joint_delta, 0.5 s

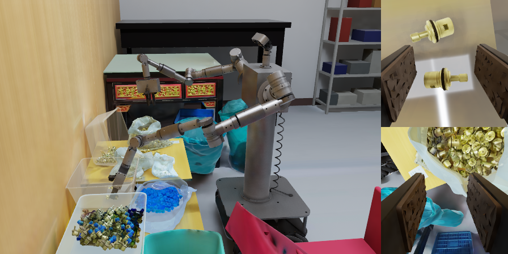R joints 157 -67 -92 -53 46 125 -50, 587 -381 285, -12 6 -99, 90 -41 -13, 32. L joints 21 84 -20 -28 -75 45 -27, 777 309 30, 40 -4 -92, -12 -99 -1, 47. Camera 552 1775 902, -10 -93 -34, -99 10 0

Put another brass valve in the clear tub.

R511499494515495500498499 L387477497433464634484498
